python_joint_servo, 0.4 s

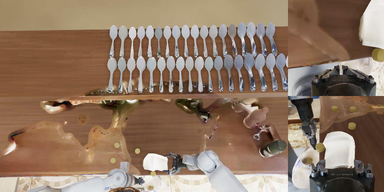R joints -86 36 11 108 3 -8 -50, 257 -156 10, 12 67 -73, 98 -18 0, 75. L joints 56 -53 44 -108 -104 19 -48, 174 -39 -75, 3 -43 -90, -9 -90 42, 8. Camera 40 -43 1380, 43 -2 -91, -5 -100 0
right.servo_j([-1.503, 0.632, 0.195, 1.878, 0.056, -0.148, -0.869])
right.gripper.move(0.075)
left.servo_j([0.971, -0.917, 0.768, -1.882, -1.813, 0.328, -0.846])
left.gripper.move(0.008)

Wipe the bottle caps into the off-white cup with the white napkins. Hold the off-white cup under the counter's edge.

right.servo_j([-1.530, 0.620, 0.243, 1.939, 0.070, -0.194, -0.895])
right.gripper.move(0.034)
left.gripper.move(0.000)
